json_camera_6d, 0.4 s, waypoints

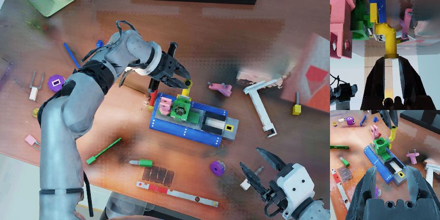R 166 94 778, -60 -63 50, 77 -62 15, 39. L 43 -61 877, 68 35 65, 28 -93 22, 18. Camera 961, 0 -23 -97
{"right": {"position": [0.166, 0.094, 0.778], "rotation": [-0.219, -0.471, -0.855, 0.769, -0.622, 0.145], "gripper": 0.039}, "left": {"position": [0.043, -0.061, 0.877], "rotation": [-0.682, -0.033, 0.731, 0.280, -0.935, 0.219], "gripper": 0.018}}

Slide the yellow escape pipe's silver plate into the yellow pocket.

{"right": {"position": [0.166, 0.094, 0.778], "rotation": [-0.219, -0.472, -0.854, 0.769, -0.622, 0.146], "gripper": 0.040}, "left": {"position": [0.043, -0.060, 0.884], "rotation": [-0.683, -0.032, 0.729, 0.276, -0.937, 0.217], "gripper": 0.000}}
